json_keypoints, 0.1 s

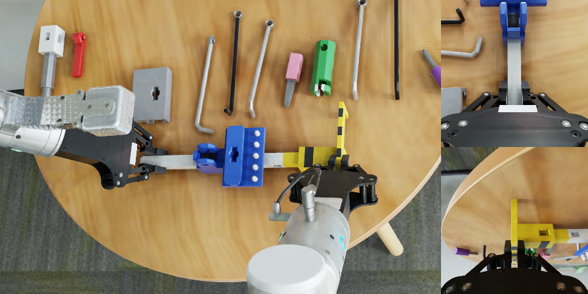R 492 -117 39, 64 -1 -77, 0 100 -1, 5. L 502 110 18, 2 -51 -86, -100 -2 -1, 14. Camera 309 -208 715, 28 31 -91, 10 -95 -29
{"right": {"points": [415.7, -115.4, 131.1, 492.4, -129.1, 38.9, 492.4, -104.1, 38.6]}, "left": {"points": [499.9, 171.2, 121.9, 484.8, 110.1, 18.3, 518.6, 110.8, 18.5]}}

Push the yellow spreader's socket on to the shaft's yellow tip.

{"right": {"points": [415.7, -115.4, 131.1, 492.3, -126.6, 38.9, 492.4, -106.6, 38.7]}, "left": {"points": [499.9, 171.2, 121.8, 491.7, 110.2, 18.3, 511.7, 110.6, 18.4]}}
